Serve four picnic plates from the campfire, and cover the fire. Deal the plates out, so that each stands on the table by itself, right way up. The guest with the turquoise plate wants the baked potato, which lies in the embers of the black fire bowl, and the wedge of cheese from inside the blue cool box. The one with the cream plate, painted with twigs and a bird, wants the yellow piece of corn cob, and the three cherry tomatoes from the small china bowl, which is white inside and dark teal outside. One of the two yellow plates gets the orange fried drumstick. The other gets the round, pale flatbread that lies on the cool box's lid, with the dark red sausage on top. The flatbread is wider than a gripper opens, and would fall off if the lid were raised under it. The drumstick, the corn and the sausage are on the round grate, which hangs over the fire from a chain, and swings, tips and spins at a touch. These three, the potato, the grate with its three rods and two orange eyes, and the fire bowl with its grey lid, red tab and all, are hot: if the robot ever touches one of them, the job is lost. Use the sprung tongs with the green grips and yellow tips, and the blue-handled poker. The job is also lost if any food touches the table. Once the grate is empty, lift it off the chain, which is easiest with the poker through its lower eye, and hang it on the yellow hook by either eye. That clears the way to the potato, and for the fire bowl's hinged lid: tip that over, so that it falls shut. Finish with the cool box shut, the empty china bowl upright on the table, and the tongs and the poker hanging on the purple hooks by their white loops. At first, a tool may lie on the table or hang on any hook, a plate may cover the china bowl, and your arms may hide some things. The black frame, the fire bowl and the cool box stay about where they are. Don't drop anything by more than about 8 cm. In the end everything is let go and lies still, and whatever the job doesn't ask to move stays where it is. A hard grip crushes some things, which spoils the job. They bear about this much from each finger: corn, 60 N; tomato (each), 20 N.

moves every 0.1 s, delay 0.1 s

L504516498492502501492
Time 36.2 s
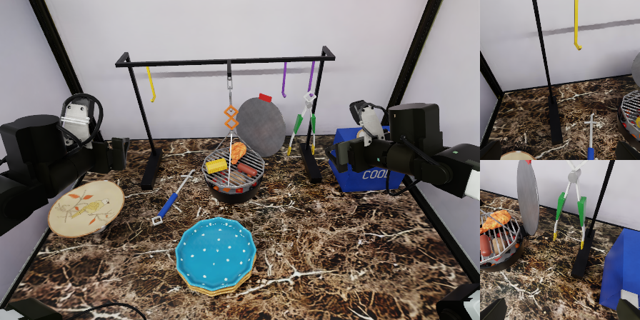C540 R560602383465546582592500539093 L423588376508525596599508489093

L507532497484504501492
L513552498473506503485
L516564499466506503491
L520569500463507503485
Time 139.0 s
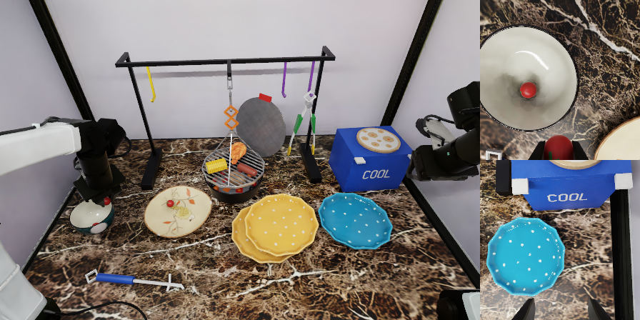C540 R600609364499587550600501501046 L409639374481597513573505568022

L561503524509545498500
L561507525510546498500
L559515524509545499500
L556522523508543499500
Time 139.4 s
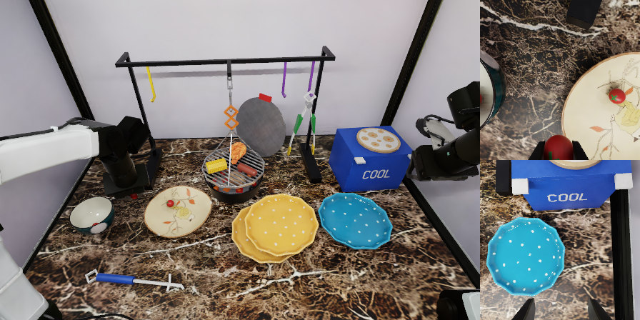C540 R600609364499587550600501501046 L427638378492596527595500531022

L545534518506535500500
L535542514505528500500
L518547505501517502500
L507548499498508503500
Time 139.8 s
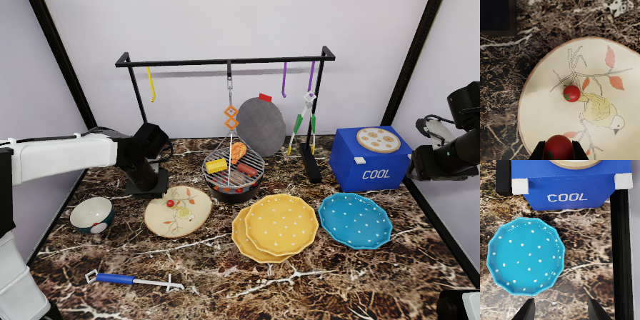C540 R600609364499587550600501501046 L439645382502595532600498500022

L502536500498504502500
L500524501
L501514503
L501511503
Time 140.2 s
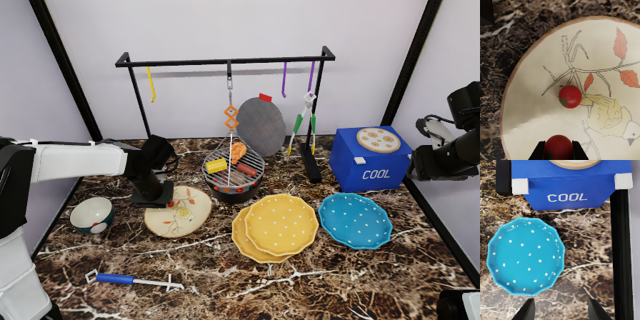C540 R600609364499587550600501501046 L440653381501595530600500496022

L501512501
L500512501
L500511500
L500509500
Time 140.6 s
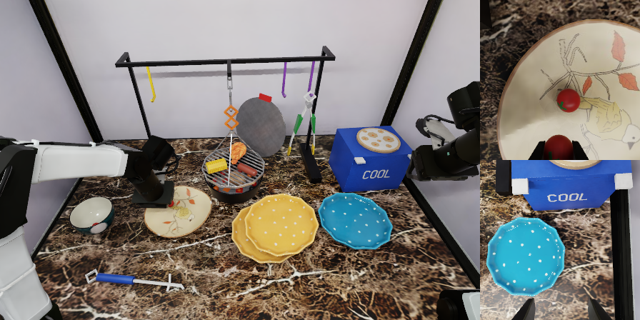C540 R600609364499587550600501501046 L440654382502595531600500495022

L500504500
hold
hold
hold
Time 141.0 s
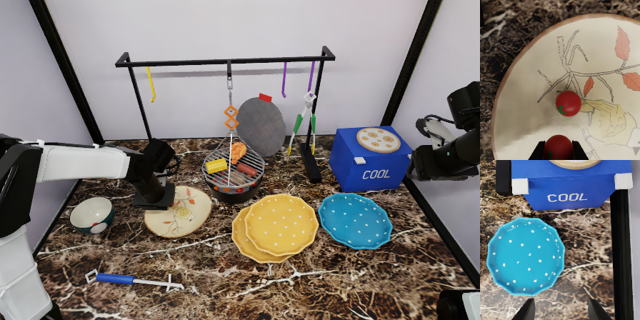C540 R600609364499587550600501501046 L440656382502595531600500494022

hold
L499503499
L499507499
L499510500
L500512501
L500512501
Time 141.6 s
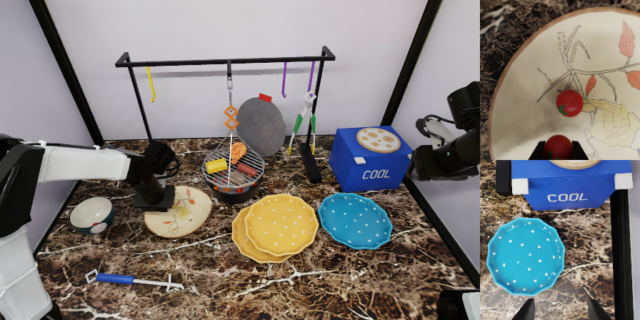C540 R600609364499587550600501501046 L440657381502595530600500494022

L500511502
L500507502
L501503503
L501500502501499500513
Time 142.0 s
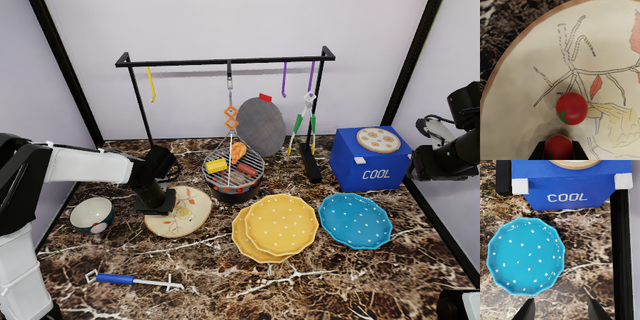C540 R600609364499587550600501501046 L440661381501595530600500494022

L500499501501499500513
L500499501501500500510
hold
L499492501
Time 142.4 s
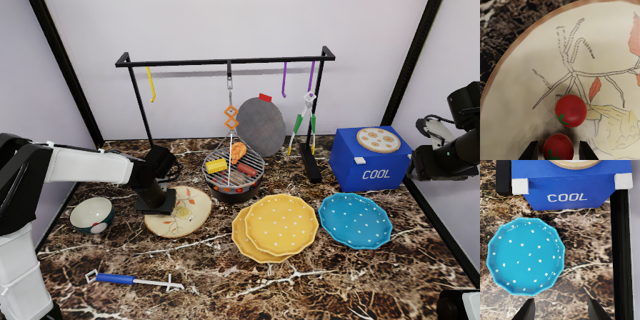C540 R600609364499587550600501501046 L440661381502595531600500494034

L499484500
L499477500
L500470501
L501470503
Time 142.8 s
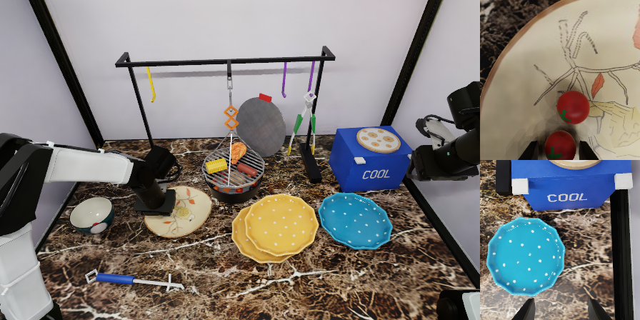C540 R600609364499587550600501501046 L440661380501596529600501494034

L502473505503499499500
L501479503
L500484502
L501484503
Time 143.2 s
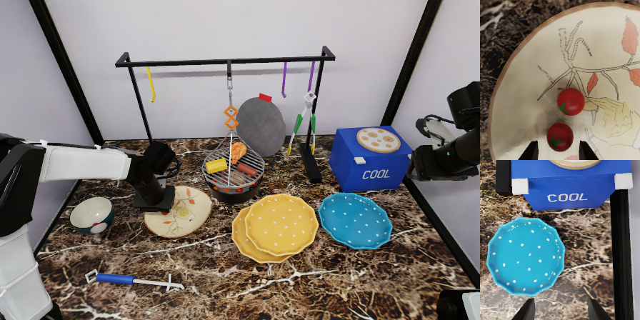C540 R600609364499587550600501501046 L440657381501596529600501494034

L501484504
L501484504
L501488503
L500494501
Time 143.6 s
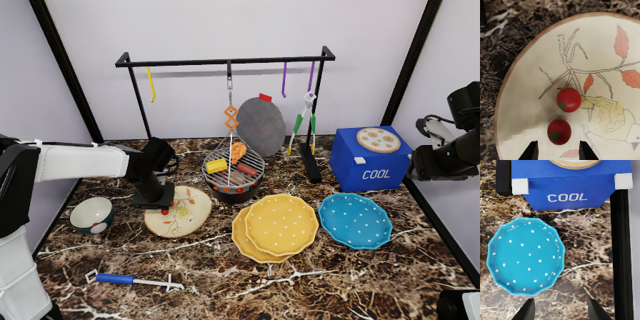C540 R600609364499587550600501501046 L440654381502595530600500494034

hold
L499503499
L500503500
L500503500
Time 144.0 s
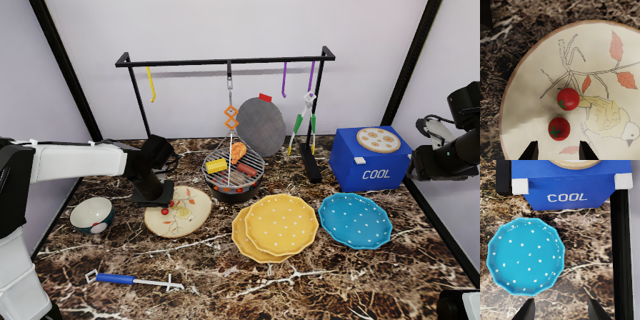C540 R600609364499587550600501501046 L440653381502595531600500495034

L500503500
L500503500
L500503500
L500503500
L500503500
L501502500
L500503500
L500502500
L500502500
L500502500
L500502500
L500502500
L492499492495498500500
L483495484491496500500
L467485477487493499500
L455475473485489498500
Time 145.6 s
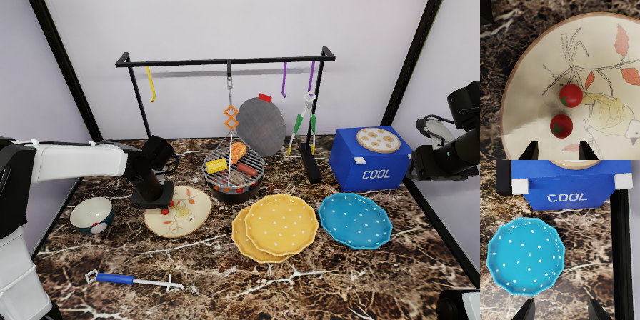C540 R600609364499587550600501501046 L439654380500596528600501495034

L442467475486486497500
L439461476488485496500
L437468476488485495500
L436477474487486495500
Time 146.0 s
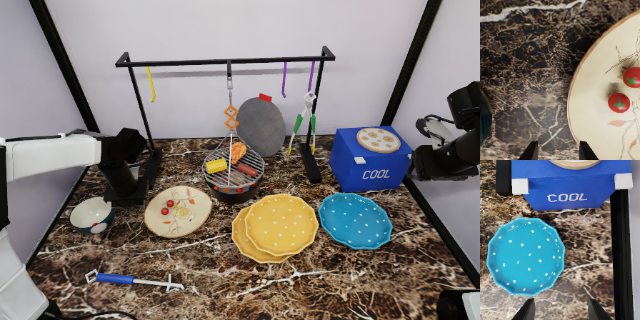C540 R600609364499587550600501501046 L421647375497599517599501512034

L438488474487486495500
L442495475488486495500
L456496481492488496500
L467497487495490497500
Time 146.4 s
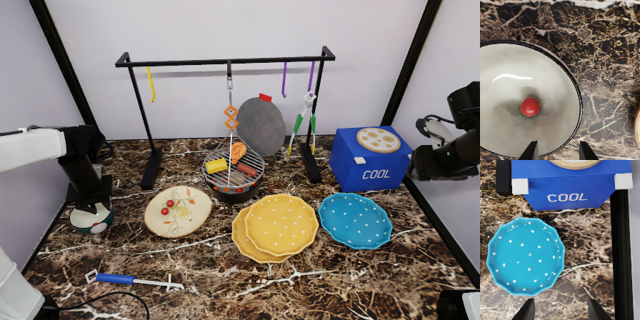C540 R600609364499587550600501501046 L400645371497600506595501531034

L484497490496495497500
L495497493497498497500
L500497493497500497500
L501497494498501497500
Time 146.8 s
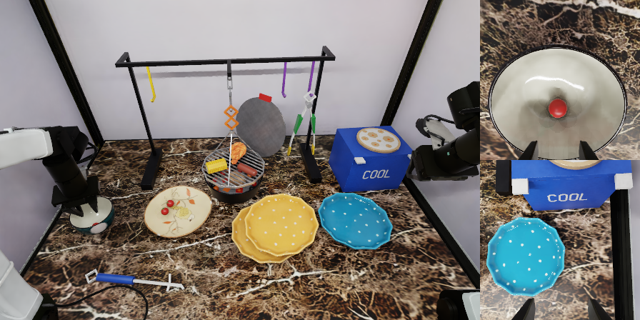C540 R600609364499587550600501501046 L394645369497600504593502537034

L501497494498501497500
L501497494498500497500
L501497495498500497500
L500497497
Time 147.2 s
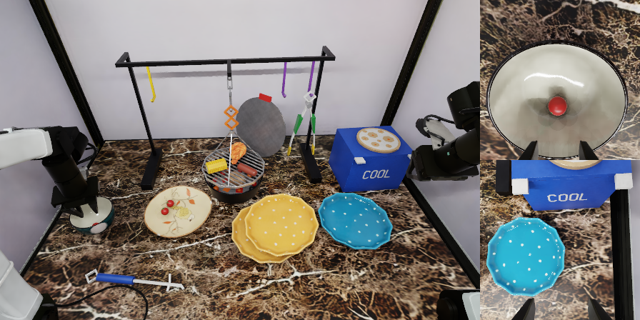C540 R600609364499587550600501501046 L394645369498600503593501536034

L500497499
L500498500
hold
hold
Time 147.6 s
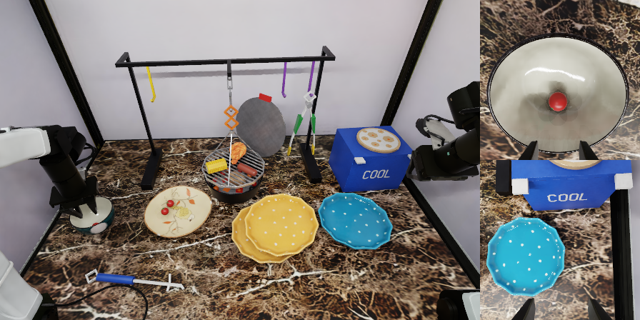C540 R600609364499587550600501501046 L394645368500600501593500536034

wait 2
L499506501
L499514502
L498520502
L498527500
L499529499
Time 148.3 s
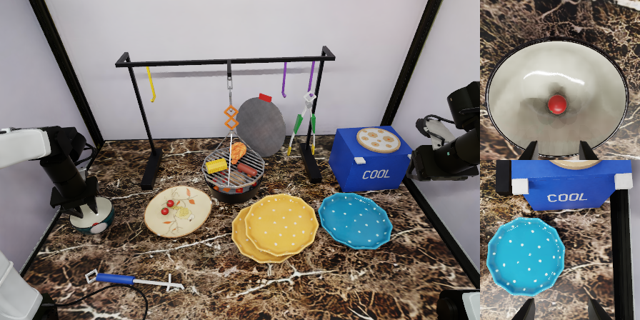C540 R600609364499587550600501501046 L394646368500600502593499537034

L499529499
L499527500
L499526500
L500526500
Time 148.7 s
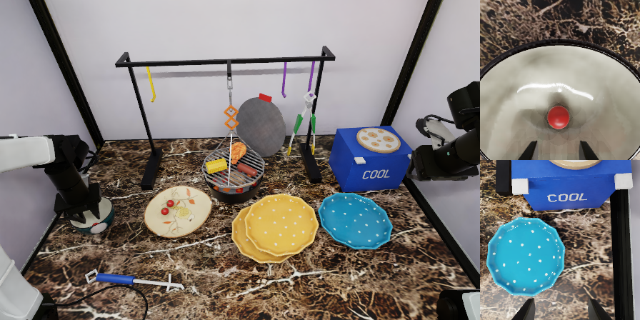C540 R600609364499587550600501501046 L394651368500600502593499537034

L500526500
L499525500
L499523500
L499519499
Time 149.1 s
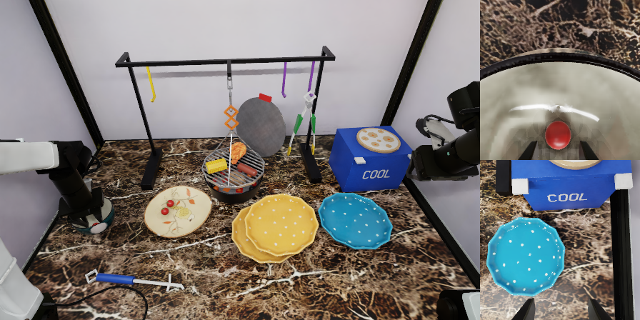C540 R600609364499587550600501501046 L394656369500600502593499537034

L500515498
L500512497499500500495
L500511496499500500495
L500511495498500500495
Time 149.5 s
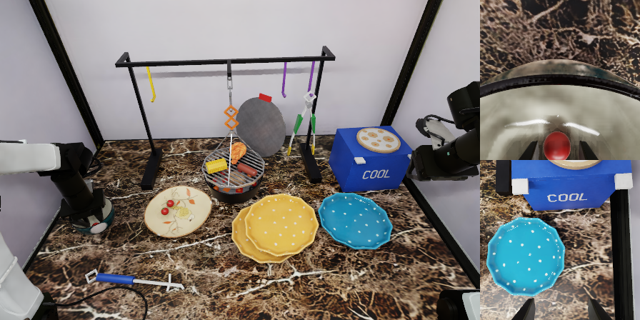C540 R600609364499587550600501501046 L394658370500600503593499537032

L500511494498500500495
L500509495498500500495
L500506497499500500495
L500502498499500500495
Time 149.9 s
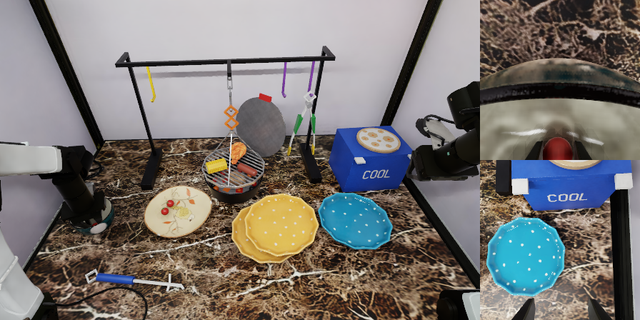C540 R600609364499587550600501501046 L394660369500600502593499537026

L500502497
L500501497
L500501497
L500501498
L500501498
L500495498
L500489499
L500480498
L500472499
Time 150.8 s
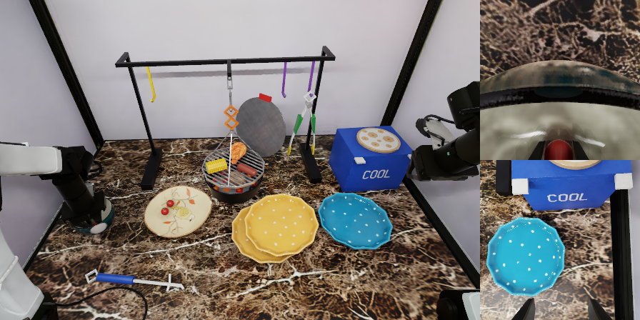C540 R600609364499587550600501501046 L394660369500600502593499537022

L500459501
L500448504
L500446505504500501500
L500449503504500501500
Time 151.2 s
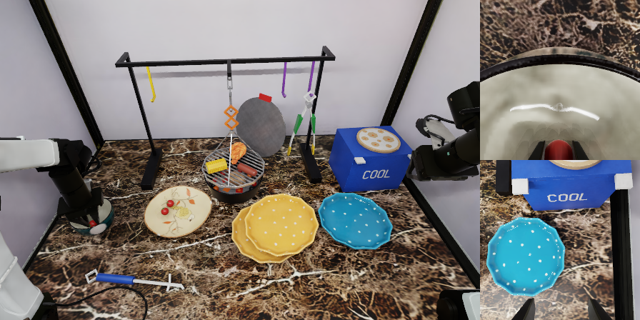C540 R600609364499587550600501501046 L394653368500600499593500537022

L501464500503500501500
L501476499
L501482500
L500483503504500501500
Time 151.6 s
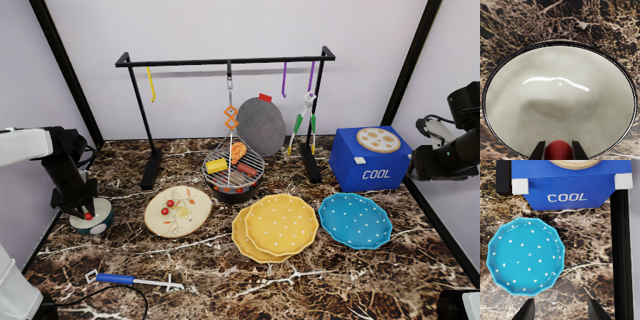C540 R600609364499587550600501501046 L394647368500600498593500537022

L500483505505500501500
L500483507506500501500
L500484507506500501500
L500488506505500501500
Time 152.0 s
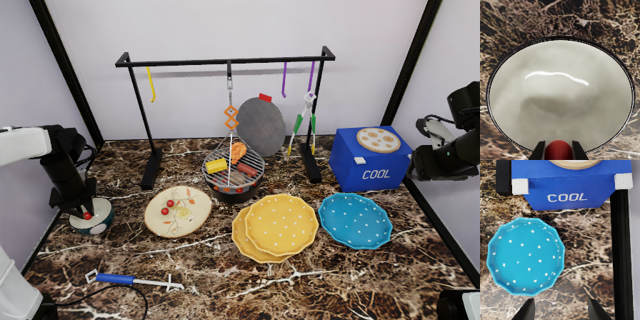C540 R600609364499587550600501501046 L394645368500600499593500537022

L500495503
hold
L499502500
L499503500
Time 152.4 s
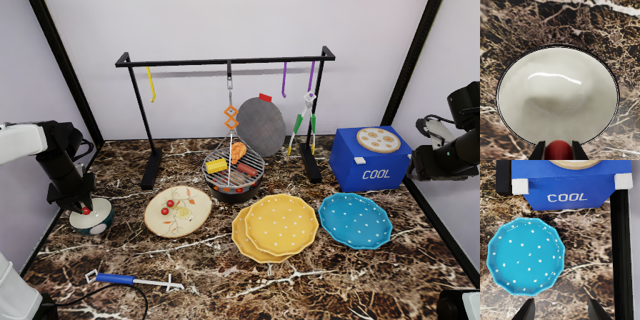C540 R600609364499587550600501501046 L394642369500600503593499537022

L499502500
L499502500
L499502500
L499502500
L500502500
L500502500
L500502500
L500502500
L500502500
L500502499
L500502499
L500502499
L500502499
L509498499499496499500
L518495498499492499500
L537490503502491499500
L554485509505491499500
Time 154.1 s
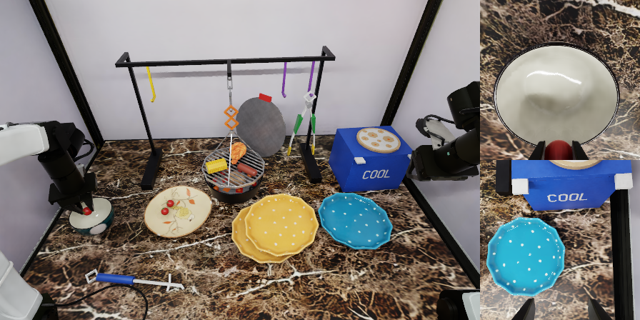C540 R600609364499587550600501501046 L396642369500600502592500540022

L567485514508492499500
L572487517510491499500
L573496517510491498500
L573504518510491498500
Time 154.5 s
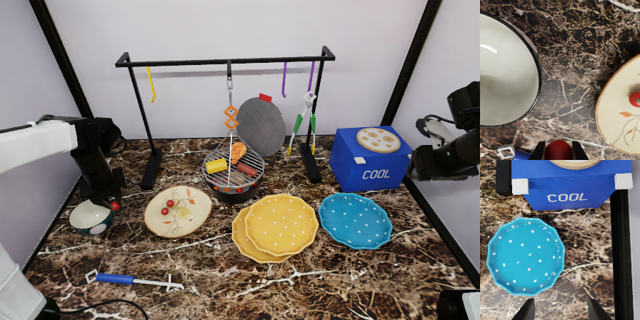C540 R600609364499587550600501501046 L416640371500600506591498542022

L571513520510492497500
L570518520510493497500
L554522518509496496500
L540526516508497496500
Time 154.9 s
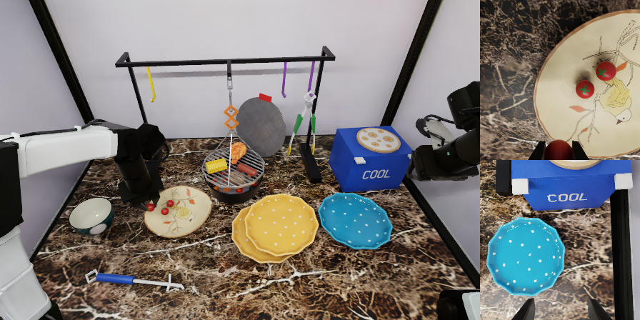C540 R600609364499587550600501501046 L437646373500599510590496544022

L520525510505499498500
L507528501502500500500
L502521496
L502512497
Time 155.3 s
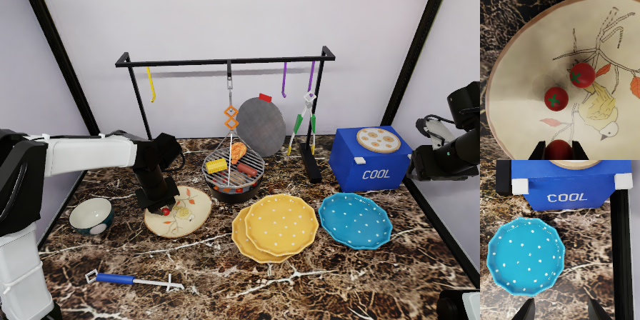C540 R600609364499587550600501501046 L443654375501599512589494545022

L504503501
L504501502
L504501501
L503501500
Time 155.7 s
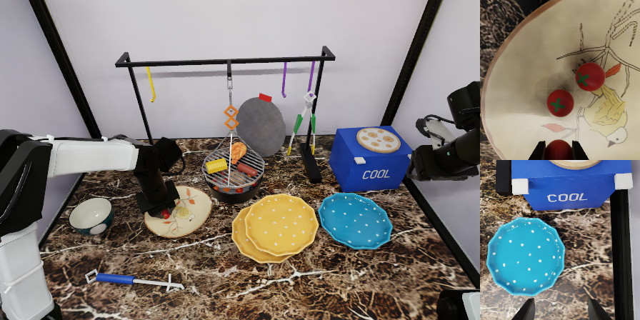C540 R600609364499587550600501501046 L443655375501599513589493545022

L503501499
L501501499
hold
hold
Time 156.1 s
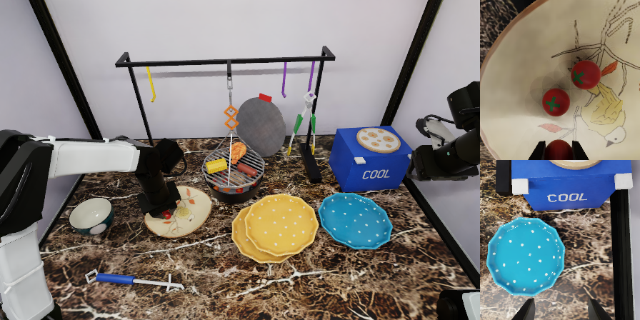C540 R600609364499587550600501501046 L444656375501599514589493544022

hold
L500503500
L500506500
L500509500
L501511500
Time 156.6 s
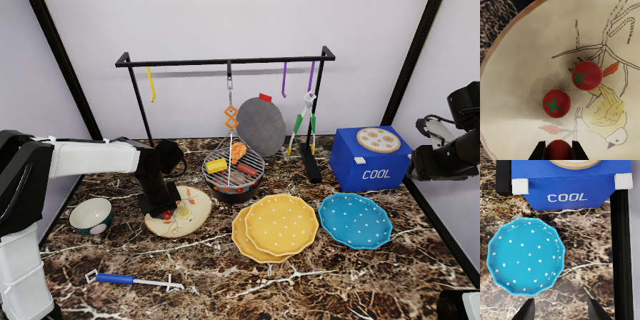C540 R600609364499587550600501501046 L444657375501599514589493544022

L501512501
L501513501
L501510501
L501506501
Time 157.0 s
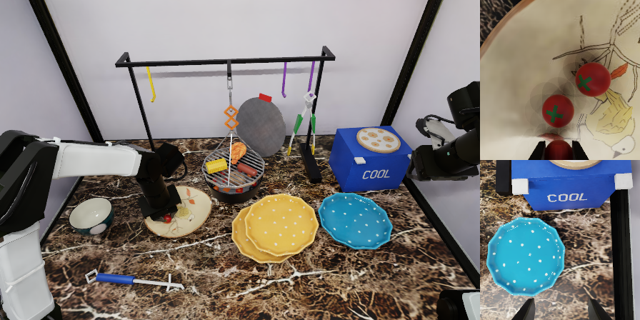C540 R600609364499587550600501501046 L444659375501599514589493544022

L501503501500500500512
L501501500499500500512
L500501500499500500510
hold
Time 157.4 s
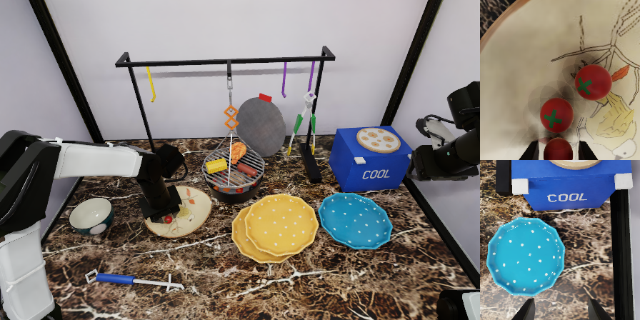C540 R600609364499587550600501501046 L444660375501599514589493544033

L500494500
L500486499
L500480499
L501473501
L502475502
L502479502
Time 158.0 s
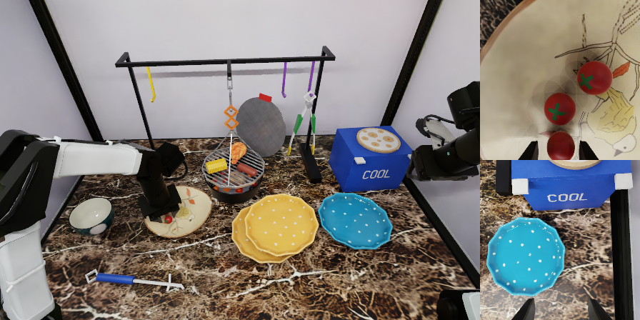C540 R600609364499587550600501501046 L444658374500599512589495544034

L501483501
L501484501
L502484503
L502483503503500498500
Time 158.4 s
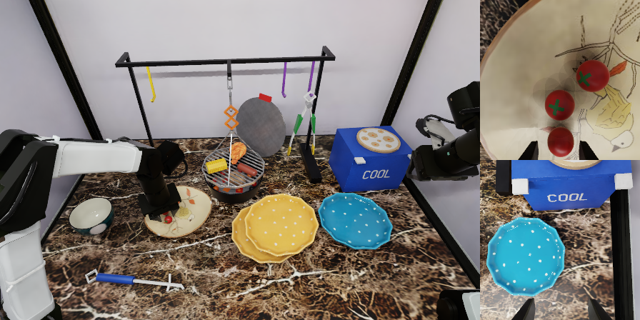C540 R600609364499587550600501501046 L444657374499599511589495544034

L503485504503500498500
L502489503
L501496501
hold
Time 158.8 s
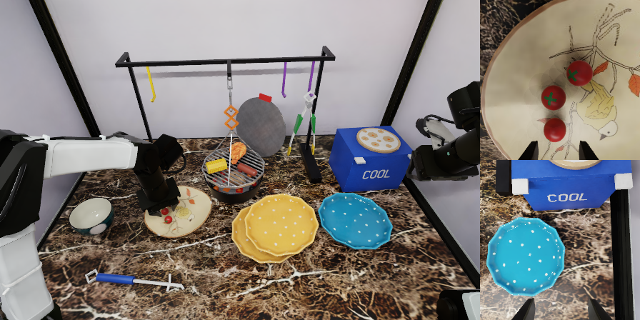C540 R600609364499587550600501501046 L444653375501599515589492544034

L500503498
L500503499
L500503499
L500503499
